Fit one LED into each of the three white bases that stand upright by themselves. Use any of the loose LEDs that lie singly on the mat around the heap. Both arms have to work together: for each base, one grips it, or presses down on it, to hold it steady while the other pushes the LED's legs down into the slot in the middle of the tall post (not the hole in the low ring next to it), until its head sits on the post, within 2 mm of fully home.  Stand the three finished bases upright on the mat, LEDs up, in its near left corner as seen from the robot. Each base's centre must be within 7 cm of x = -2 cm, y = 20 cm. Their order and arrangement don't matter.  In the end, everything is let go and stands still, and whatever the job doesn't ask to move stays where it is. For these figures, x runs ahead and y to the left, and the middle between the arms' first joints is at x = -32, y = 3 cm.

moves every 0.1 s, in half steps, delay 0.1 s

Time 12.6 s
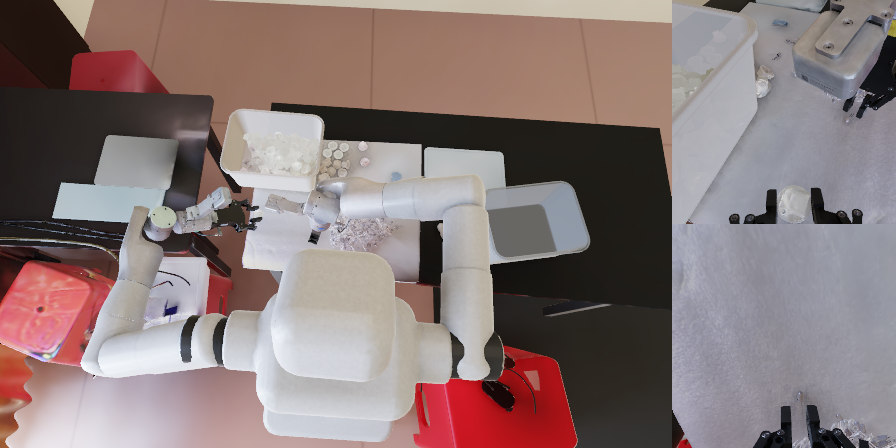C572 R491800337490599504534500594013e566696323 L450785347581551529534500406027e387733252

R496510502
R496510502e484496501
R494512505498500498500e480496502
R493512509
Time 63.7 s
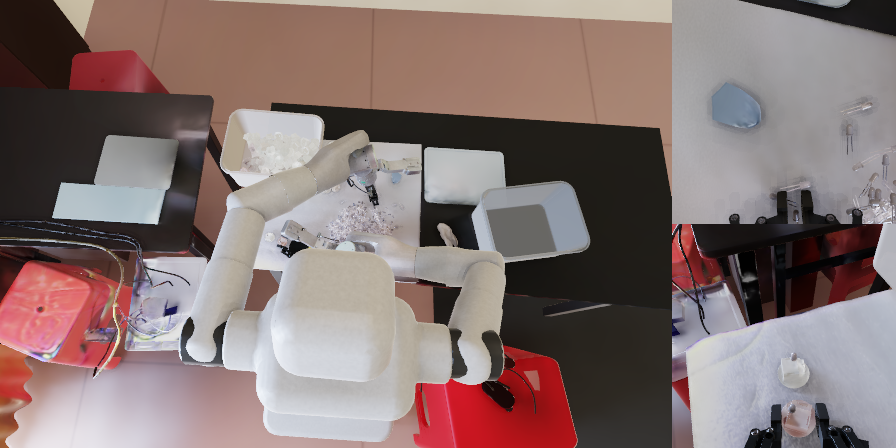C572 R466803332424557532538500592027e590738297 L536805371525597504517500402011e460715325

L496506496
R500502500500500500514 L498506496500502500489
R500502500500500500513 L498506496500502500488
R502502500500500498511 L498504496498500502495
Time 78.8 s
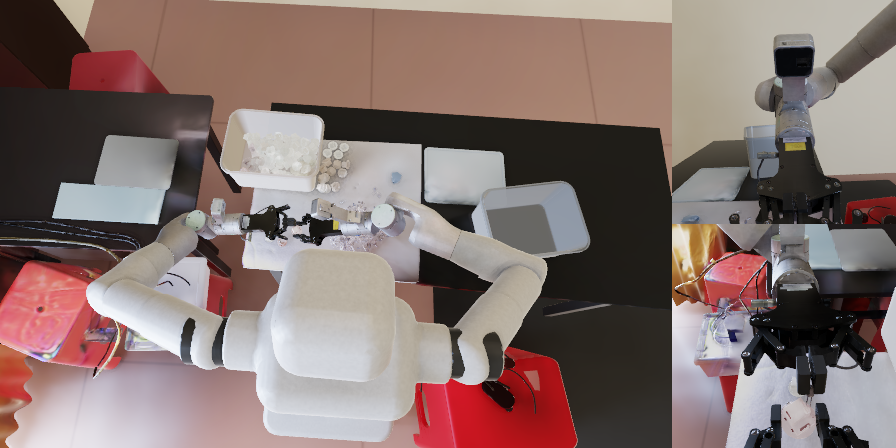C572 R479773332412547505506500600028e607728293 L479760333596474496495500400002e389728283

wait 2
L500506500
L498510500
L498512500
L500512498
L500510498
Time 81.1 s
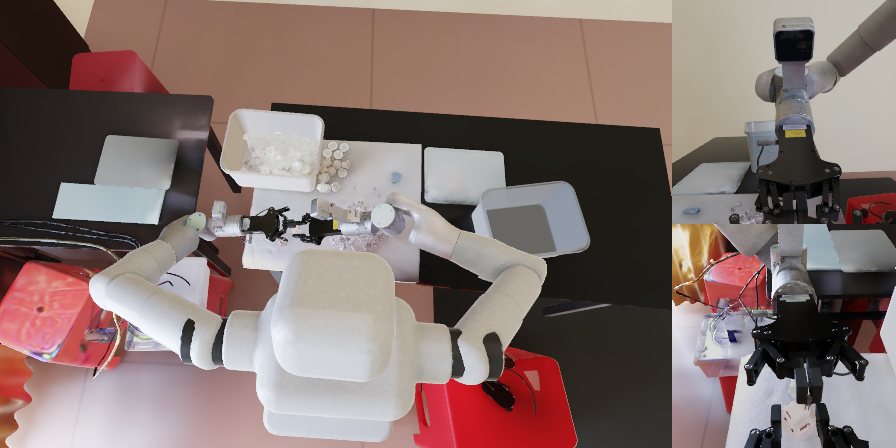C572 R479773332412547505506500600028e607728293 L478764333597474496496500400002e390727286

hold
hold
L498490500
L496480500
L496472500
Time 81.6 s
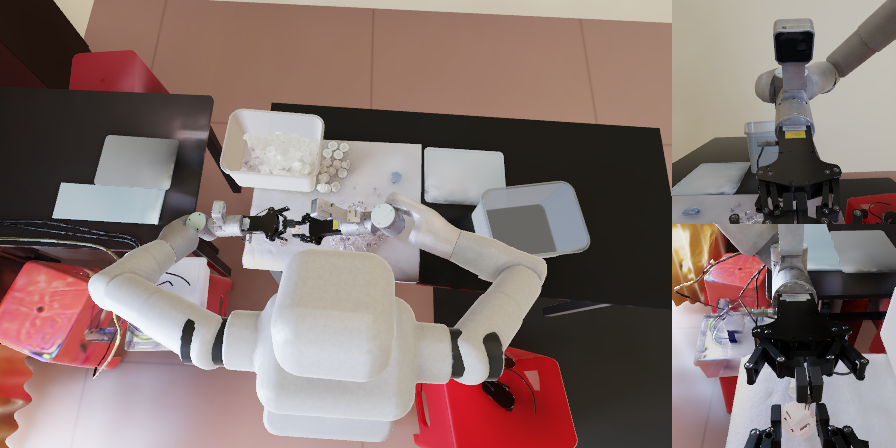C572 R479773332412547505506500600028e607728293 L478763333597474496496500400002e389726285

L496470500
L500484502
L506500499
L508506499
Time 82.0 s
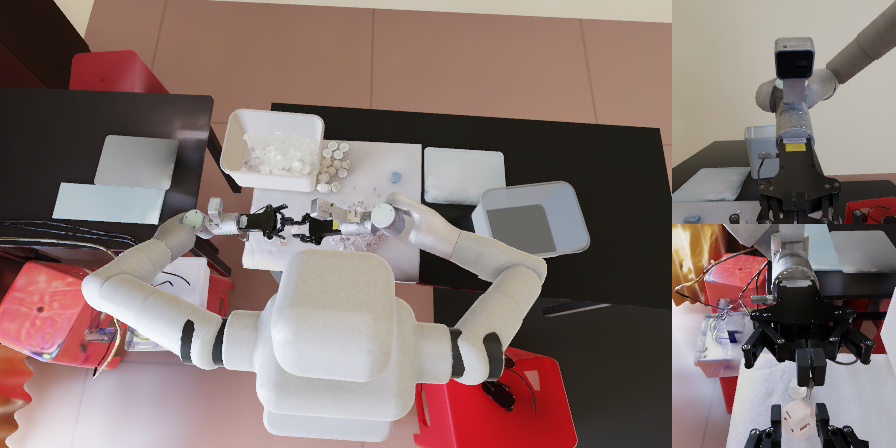C572 R479773332412547505506500600028e607728293 L478759333596474496496500400002e388724285

L508506499
L504506500
L502504498
hold
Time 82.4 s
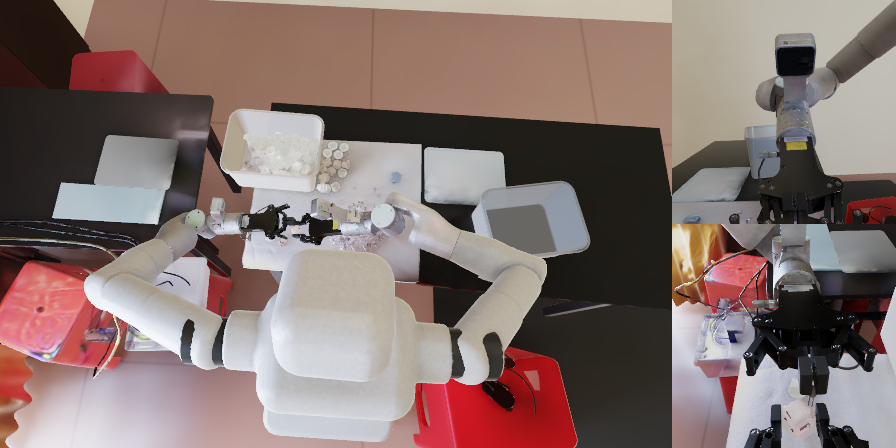C572 R479773332412547505506500600028e607728293 L478760334596474496496500400002e389725285

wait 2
L502506498
L502510496
L500510496
L500510498
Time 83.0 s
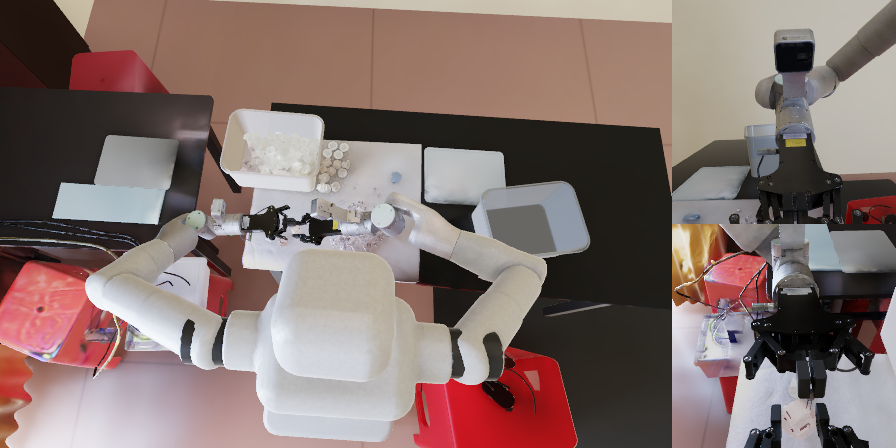C572 R479773332412547505506500600028e607728293 L478762333596474496495500400002e389725285

L500506500
L500504500
hold
L498502500
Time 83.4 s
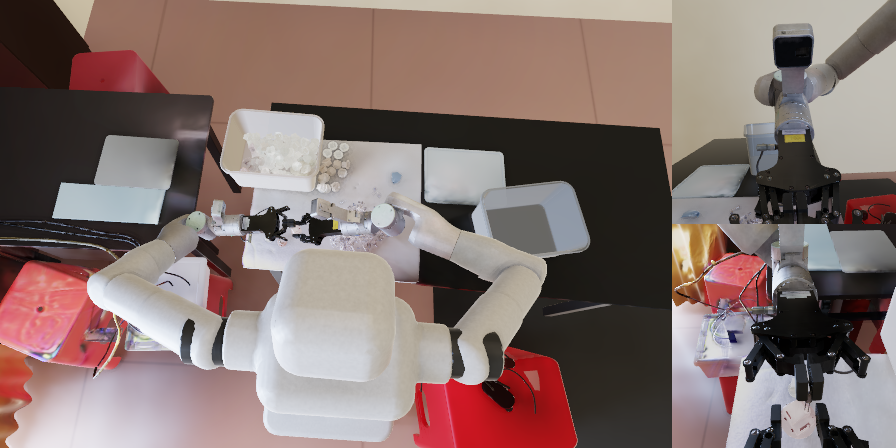C572 R479773332412547505506500600028e607728293 L478763333596474496496500400002e389726286

hold
L498502500
L500504500
hold
L500502500
L498502500
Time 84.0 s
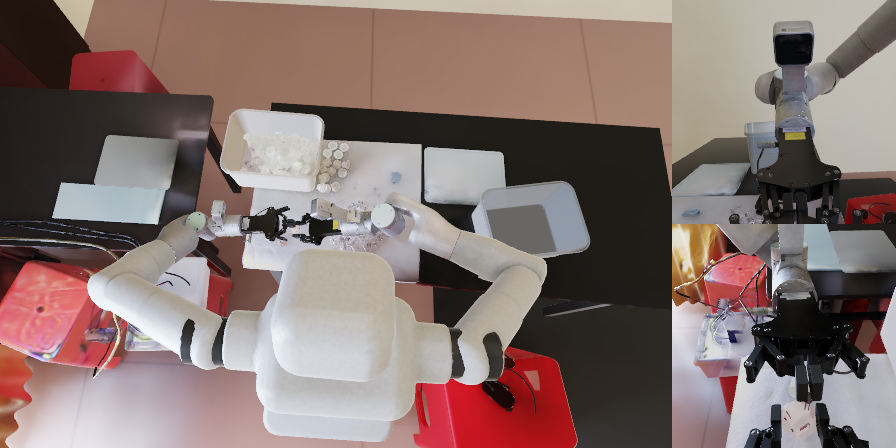C572 R479773332412547505506500600028e607728293 L478763333597474496496500400002e389726286

L498504500
L498504500
L498504500
L498504500
L498506500
L498506500
L498508500
L500500500
L500500500500500500498
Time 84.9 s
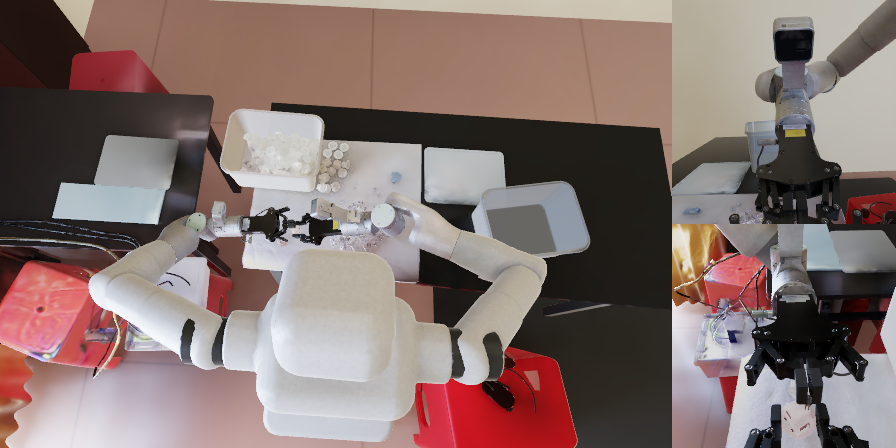C572 R479773332412547505506500600028e607728293 L478764333597474496496500400002e389726286

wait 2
L498488500
L498478500
L496472500
L496472502502502500498
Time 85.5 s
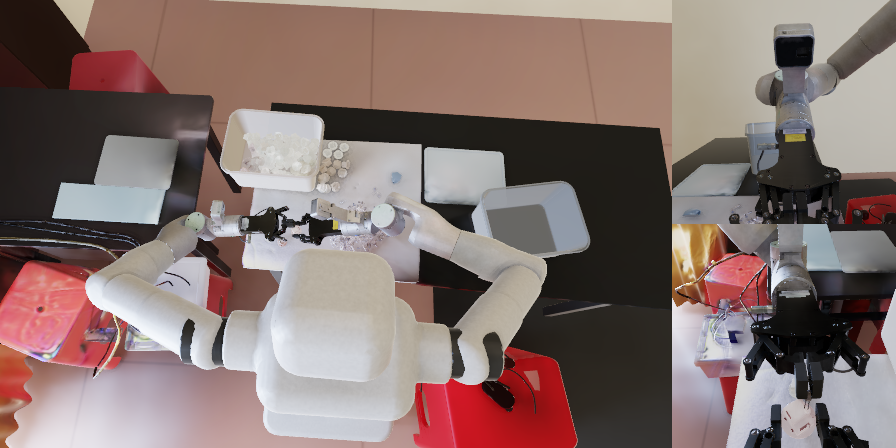C572 R479773332412547505506500600028e607728293 L478761333597474497496499400002e389725285

L502484502
L508496501
L508504499
L508504501
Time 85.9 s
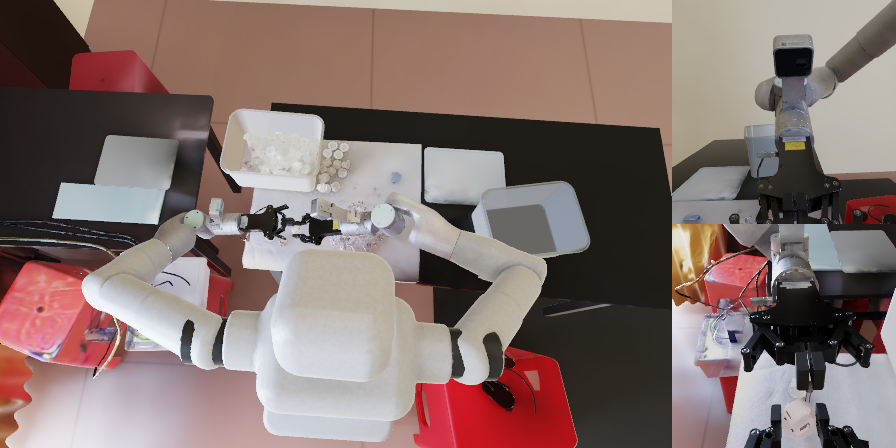C572 R479773332412547505506500600028e607728293 L478760333597474495495500400002e388724285

L504504502
hold
hold
hold
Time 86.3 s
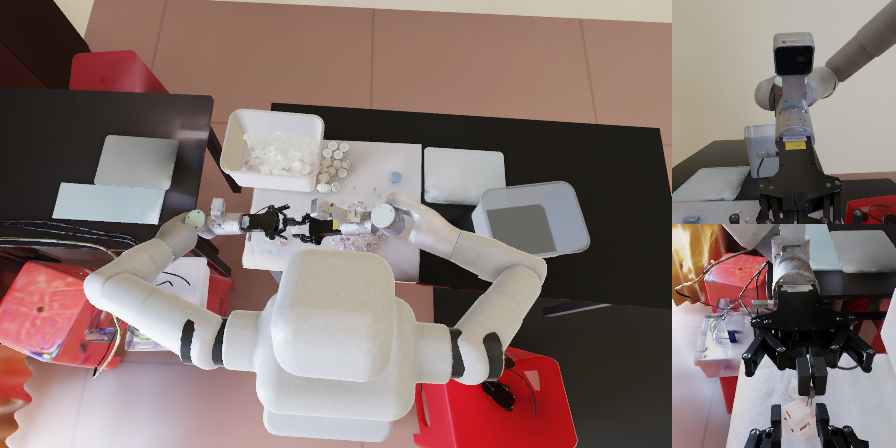C572 R479773332412547505506500600028e607728293 L479760333597474495495500400002e388725285

L500504498
L500508498
L500508498
L500506498
L498504500
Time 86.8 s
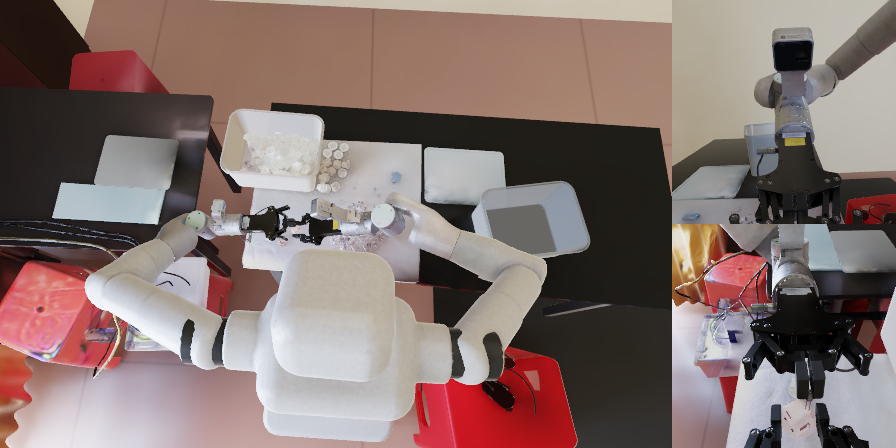C572 R479773332412547505506500600028e607728293 L479762333597474495495500400002e389725285

L498504500
hold
L500502502
hold
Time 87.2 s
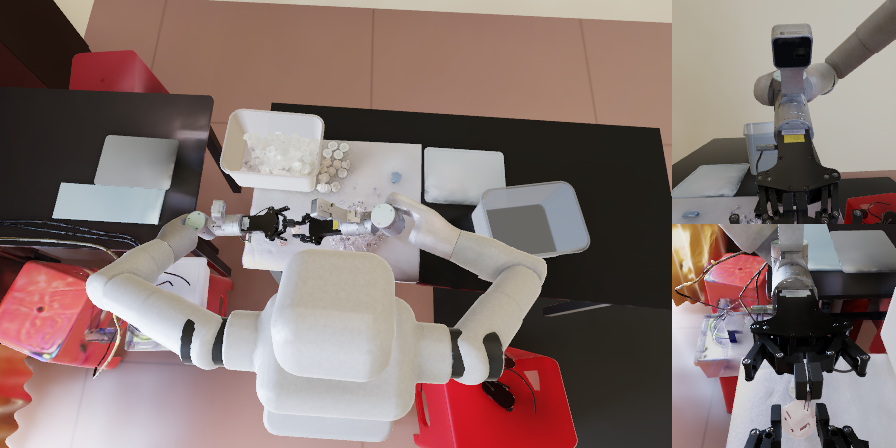C572 R479773332412547505506500600028e607728293 L478762333597475495495500400002e389726286

L500500500
L498500500
L498502500
hold
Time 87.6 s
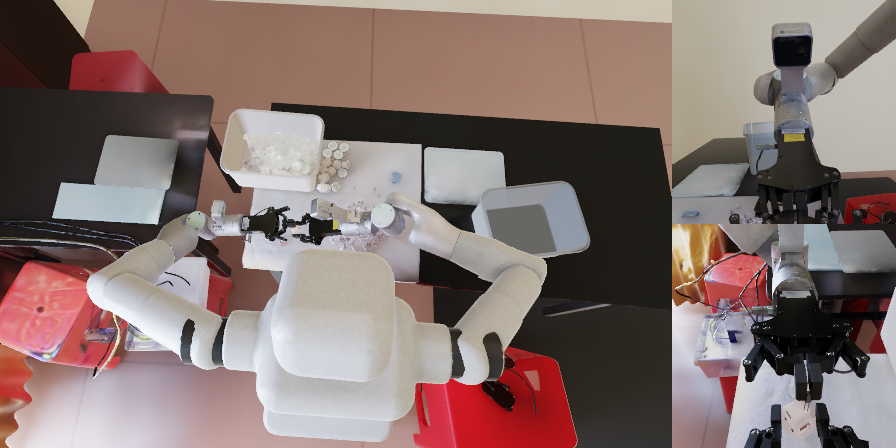C572 R479773332412547505506500600028e607728293 L478763333597475496496500400002e389726286

hold
L500502500
L498502500
L498504500
L498504500
L500506500
L500506500
L498508500
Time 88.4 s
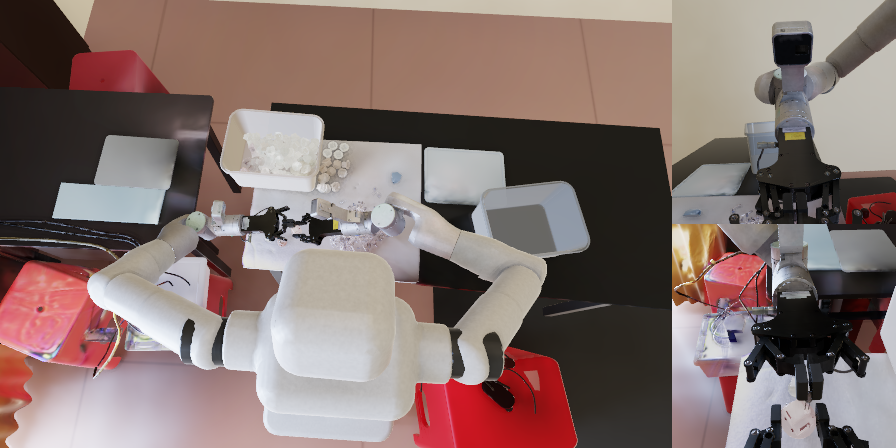C572 R479773332412547505506500600028e607728293 L478763333597474496496501400002e389726286

L498508500
L498508500
L498506500
L498504500
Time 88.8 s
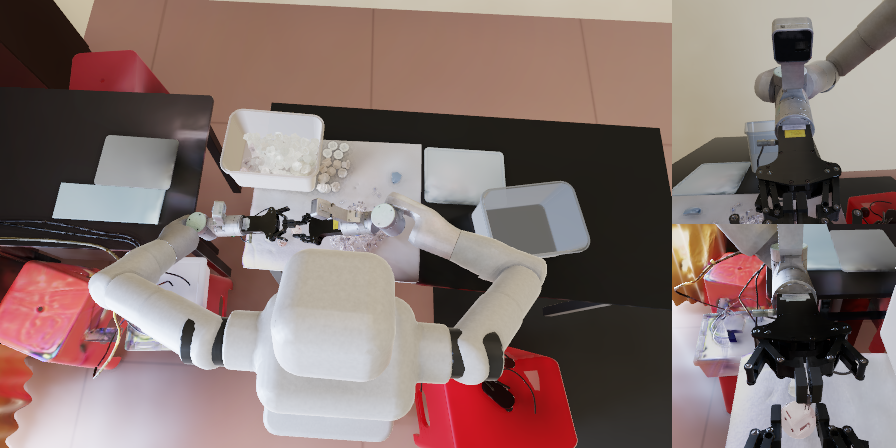C572 R479773332412547505506500600028e607728293 L478764333597475496496501400002e389726286

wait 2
L500504500501500508498
L502506500501500514498
L502504500504500518498
L502504500504500520498
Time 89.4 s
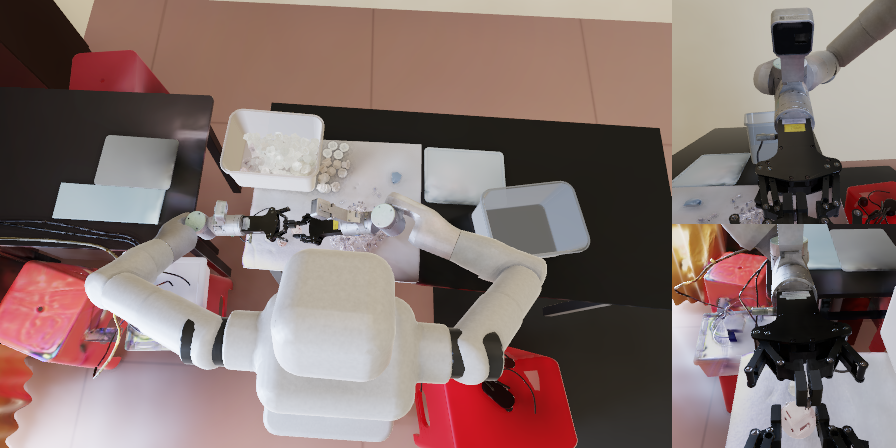C572 R479773332412547505506500600028e607728293 L479765333598481496496501400002e388724286

L502504498502500520498
L500504498502500518498
L500504498504502518498
L500504500504502518498
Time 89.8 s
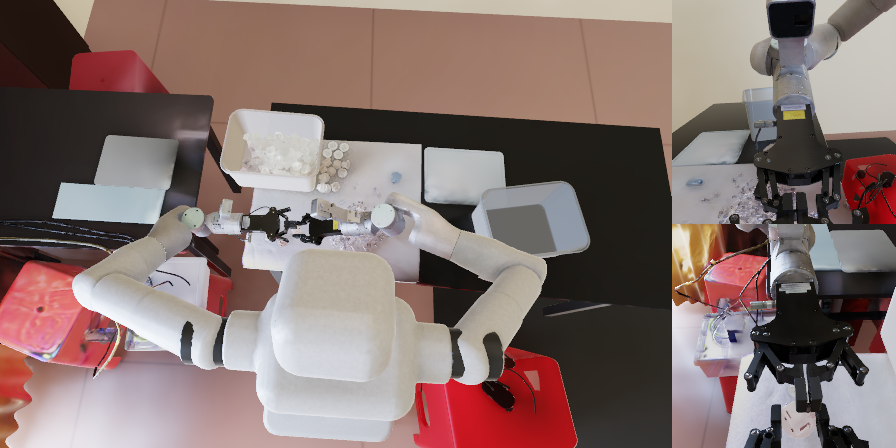C572 R479773332412547505506500600028e607728293 L480767333600495495495502400002e385719284

L500504502503500512498
L498506500
L498508500
L498510500
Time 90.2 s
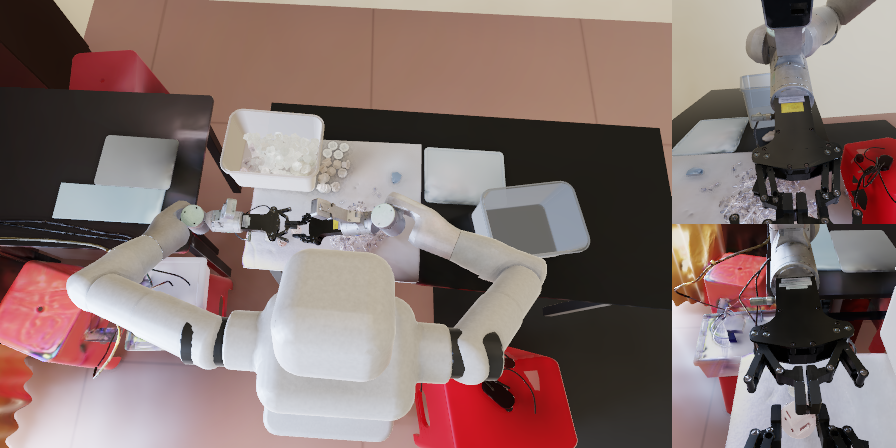C572 R479773332412547505506500600028e607728293 L480767333600500495495504400002e384717284

L496512500
L496512498
L496514498
L496516498
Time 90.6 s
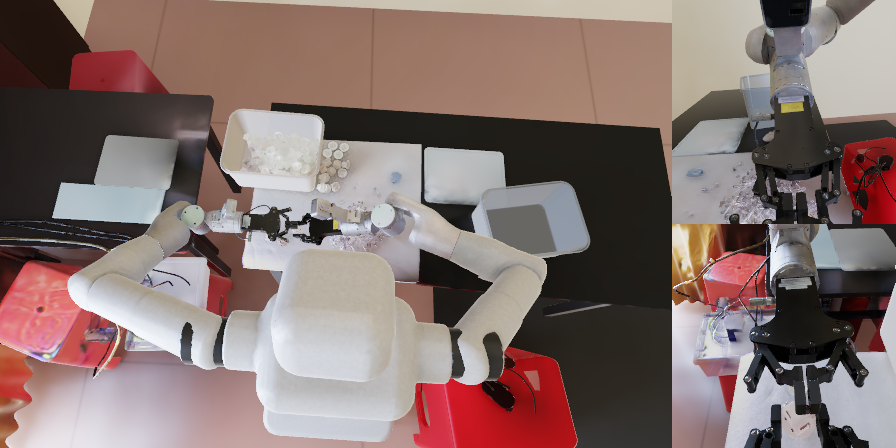C572 R479774332412547505506500600028e607728293 L480767333600499495495504400002e385717284

L494516499
R498496498 L494518499
R498496500 L494520499
R498496500 L500500500500500500498
